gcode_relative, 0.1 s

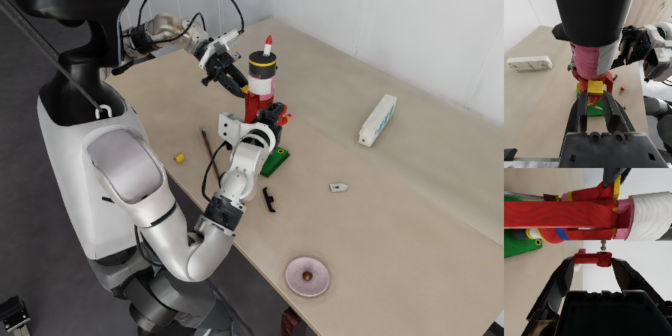R 338 -38 157, 83 53 -17, 16 5 99, 55. L 320 62 177, 30 -81 -50, -94 -33 -4, 20. Camera -66 -547 624, 40 61 -69, 83 -56 0

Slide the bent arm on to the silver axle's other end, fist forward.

T1 G91 G1 X0.5 Y1.2 Z-0.7 A0.0 B0.0 C0.0 S42.7
T2 G91 G1 X0.0 Y0.0 Z0.0 A0.0 B0.0 C0.0 S8.7
